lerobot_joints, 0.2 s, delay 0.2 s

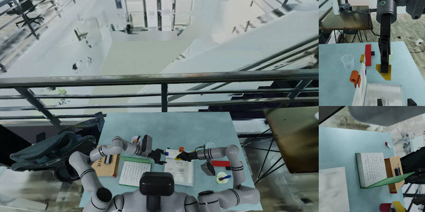R joints 16 77 -73 -103 -68 -94 44, 270 -140 277, 10 80 -59, 21 56 80, 13. L joints -51 -74 110 112 79 61 -156, 264 -43 286, 0 -77 -64, -100 2 -2, 49. Camera -72 -48 1233, 62 4 -78, 2 -100 -3
{"right_j1.pos": 15.7, "right_j2.pos": 76.8, "right_j3.pos": -73.3, "right_j4.pos": -102.5, "right_j5.pos": -68.5, "right_j6.pos": -93.9, "right_j7.pos": 44.1, "right_grip.pos": 21, "left_j1.pos": -50.9, "left_j2.pos": -73.9, "left_j3.pos": 109.6, "left_j4.pos": 111.6, "left_j5.pos": 79.0, "left_j6.pos": 61.0, "left_j7.pos": -156.2, "left_grip.pos": 76}

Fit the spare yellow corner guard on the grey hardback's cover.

{"right_j1.pos": 21.6, "right_j2.pos": 70.4, "right_j3.pos": -77.6, "right_j4.pos": -114.4, "right_j5.pos": -75.9, "right_j6.pos": -86.5, "right_j7.pos": 75.0, "right_grip.pos": 0, "left_j1.pos": -46.6, "left_j2.pos": -66.0, "left_j3.pos": 105.1, "left_j4.pos": 110.4, "left_j5.pos": 72.6, "left_j6.pos": 68.5, "left_j7.pos": -147.9, "left_grip.pos": 68}
